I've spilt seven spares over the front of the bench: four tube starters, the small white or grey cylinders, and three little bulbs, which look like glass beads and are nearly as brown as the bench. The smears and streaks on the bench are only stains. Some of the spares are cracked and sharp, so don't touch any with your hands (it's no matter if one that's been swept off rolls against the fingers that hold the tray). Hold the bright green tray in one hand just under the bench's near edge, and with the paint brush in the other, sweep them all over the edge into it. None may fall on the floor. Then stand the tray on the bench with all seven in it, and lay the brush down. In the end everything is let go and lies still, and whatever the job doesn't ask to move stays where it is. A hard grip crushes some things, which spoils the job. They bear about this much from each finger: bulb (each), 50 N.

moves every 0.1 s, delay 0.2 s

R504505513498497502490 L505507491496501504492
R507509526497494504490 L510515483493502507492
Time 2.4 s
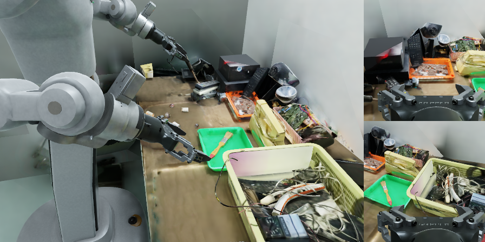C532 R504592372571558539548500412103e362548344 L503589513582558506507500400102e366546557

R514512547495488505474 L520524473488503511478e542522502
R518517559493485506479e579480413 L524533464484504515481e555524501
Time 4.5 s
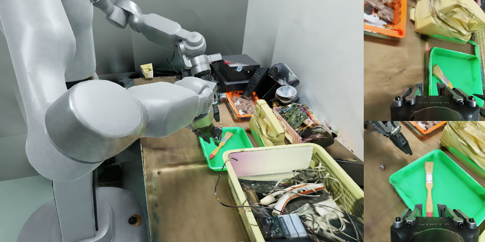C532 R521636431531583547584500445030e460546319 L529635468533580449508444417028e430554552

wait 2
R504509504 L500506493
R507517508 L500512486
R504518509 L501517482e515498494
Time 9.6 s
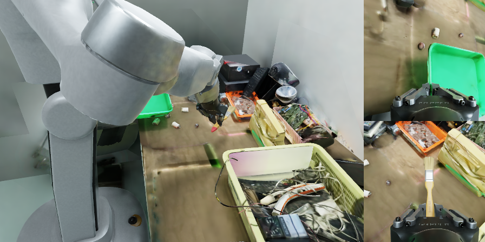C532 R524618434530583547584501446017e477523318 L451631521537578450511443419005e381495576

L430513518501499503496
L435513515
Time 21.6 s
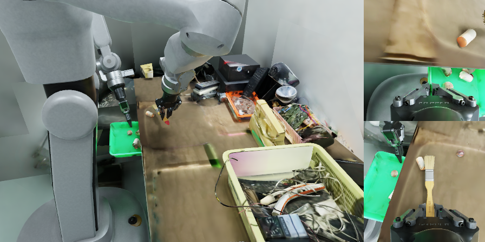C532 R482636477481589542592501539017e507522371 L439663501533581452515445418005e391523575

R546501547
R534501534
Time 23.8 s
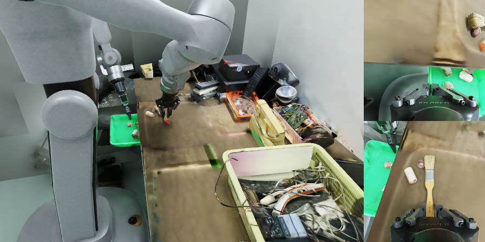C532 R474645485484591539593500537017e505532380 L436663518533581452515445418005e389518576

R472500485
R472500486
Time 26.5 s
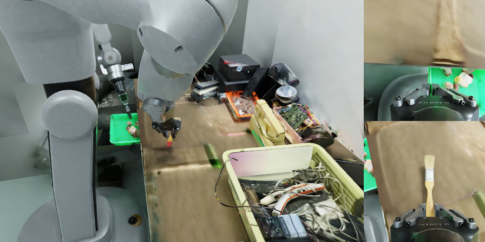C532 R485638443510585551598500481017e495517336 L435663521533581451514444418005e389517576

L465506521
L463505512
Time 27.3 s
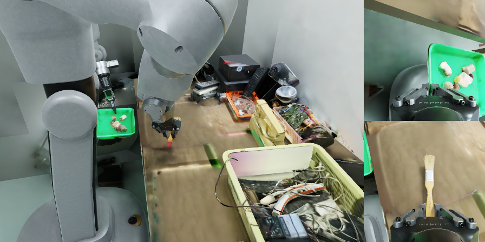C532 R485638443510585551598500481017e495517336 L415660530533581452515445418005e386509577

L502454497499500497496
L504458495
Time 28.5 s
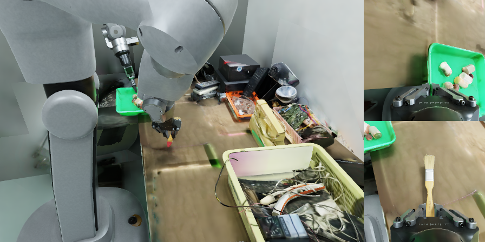C532 R485638443510585551598500481017e495517336 L449636533534580451513444418005e383497577

R500508500499500500490 L535503507
R499517500 L531504505
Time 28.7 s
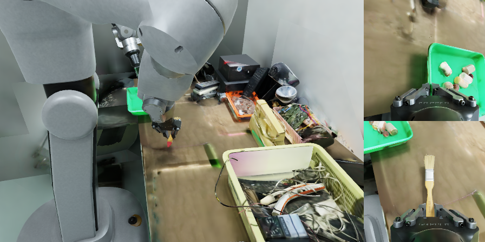C532 R485638443510585551598500481017e495517336 L458636535534580451513444418005e384501577

R500519500498500500490 L520510504
R501517498 L515514504
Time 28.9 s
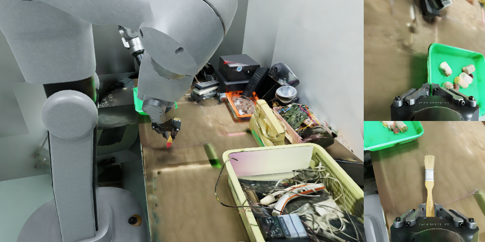C532 R484641443510585551598500481017e495519337 L464637535534580451513444418005e386505577

R501514499 L508517503
R501513499 L506517502
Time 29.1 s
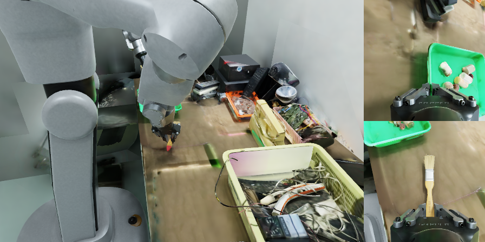C532 R484644443510586550598500481017e495520339 L467640536535580451513444418005e388508577

R501508499 L503511501e499512498
R501504499e498504498 L500505500e497507499
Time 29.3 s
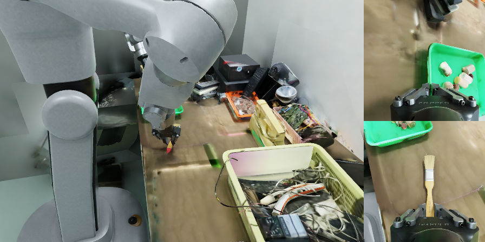C532 R484646443510586550598500481017e496522340 L468643536535580451513444418005e389511577

Re498503498
hold
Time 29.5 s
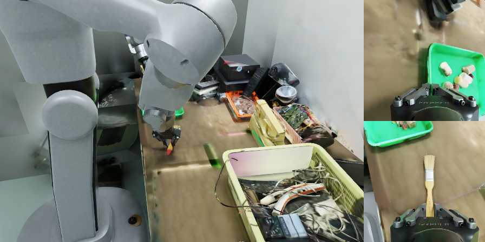C532 R484647443510586550598500481017e495523340 L468644536535580451513444418005e389513577

hold
hold
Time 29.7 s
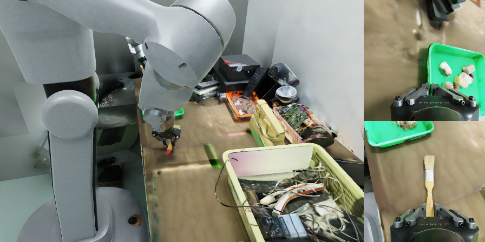C532 R484647443510586550598500481017e495523339 L468644536535580451513444418005e388513577

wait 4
R500500499500500500521 L500500500500500499515
R500500499500500500521 L500500501500500499515
R500499500500500500517 L499499501500500500512
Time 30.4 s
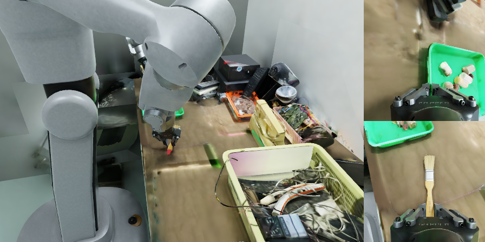C532 R485647443510586550598500481019e495523339 L468644536535580451513444418006e388513577

R499498501500500501506 L499499502500500500505
R498486499 L495489508
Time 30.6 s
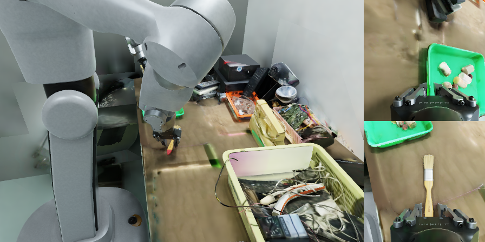C532 R485647443510586549598500481035e495523339 L468644536536580451513444418017e388513577

R498474498 L491480514
R498460497 L488471518
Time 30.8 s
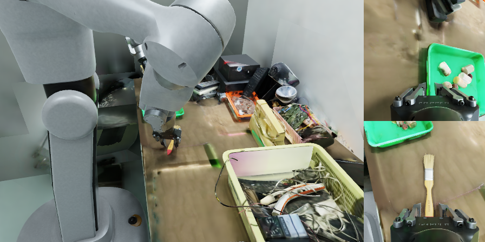C532 R485646442509587549598500481036e495521338 L468642536536579451513444418018e388511577

R497454495 L488466515
R497452493501500499519 L489461514500500500525
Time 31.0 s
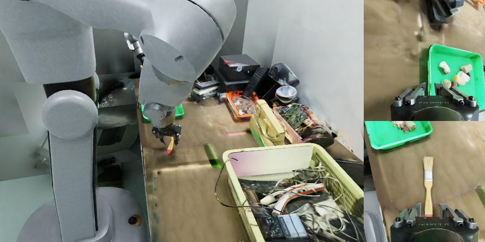C532 R485639440509587548598500481036e494517335 L465637541536580451513444418018e386505577

R496453492501500500519 L491457513500500500525
R496463494501500500519 L495464509500500499526
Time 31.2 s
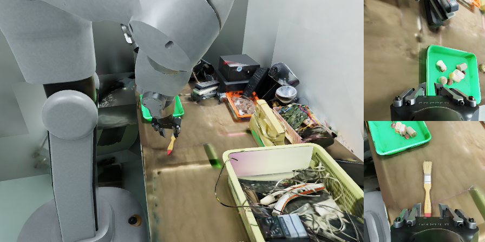C532 R484630438510587548598500480041e491512330 L463630544535580451514444418025e383498577

R497473496501499500510 L497475506500500499513
R497486499501499500506 L498488500500501500507
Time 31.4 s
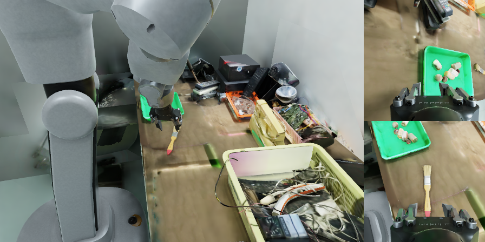C532 R484622437510587548598500480056e489508326 L462622547536580452513444418044e381492576

R499494501 L500495500
R498498501 L501498499
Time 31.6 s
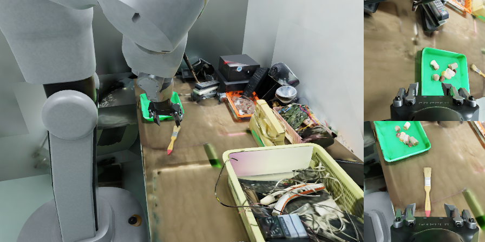C532 R484619436510587549598500481060e487506324 L461619547535580451513444418050e380490576

R499498501
R499498501
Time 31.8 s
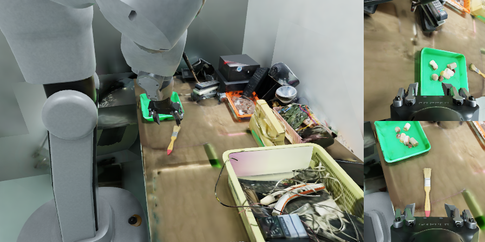C532 R483619436509587549598500481061e487505324 L461619547535580451513444418050e380489576

R499498501
hold
hold
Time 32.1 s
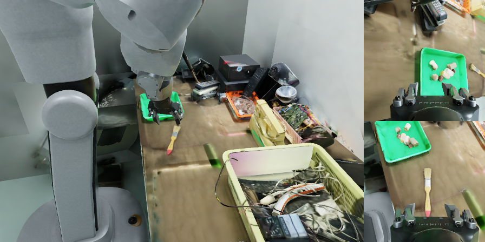C532 R483619436509587549598500481061e487505324 L461619547535580451513444418050e380489576

hold
hold
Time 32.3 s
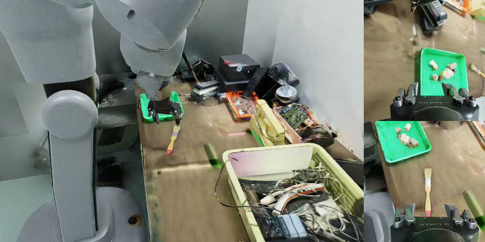C532 R483619436509587549598500481061e487505324 L461619547535580451513444418050e380489576

hold
hold
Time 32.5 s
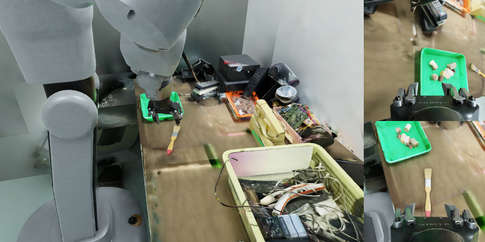C532 R483619436509587549598500481061e487505324 L461619547535580451513444418050e380489576

hold
hold
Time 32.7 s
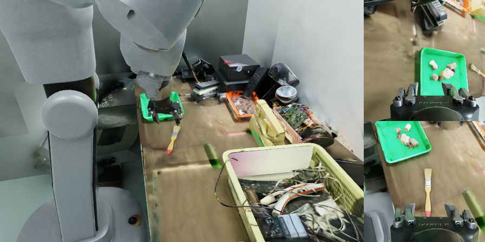C532 R483619436509587549598500481061e487505324 L461619547535580451513444418050e380489576

hold
hold
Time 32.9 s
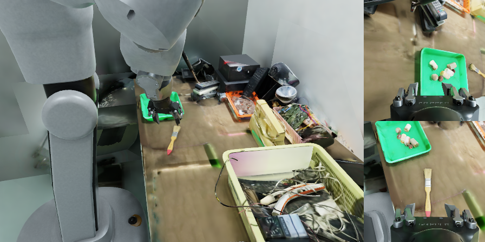C532 R483619436509587549598500481061e487505324 L461619547535580451513444418050e380489576

hold
hold
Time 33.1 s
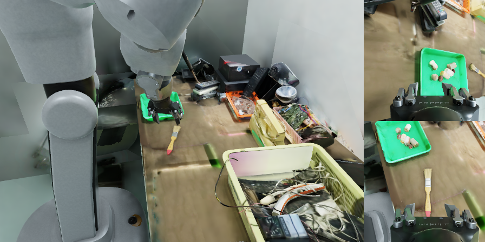C532 R483619436509587549598500481061e487505324 L461619547535580451513444418050e380489576

hold
hold
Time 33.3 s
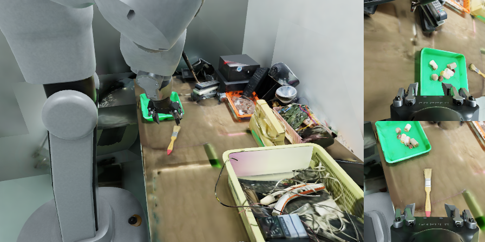C532 R483619436509587549598500481061e487505324 L461619547535580451513444418050e380489576

done
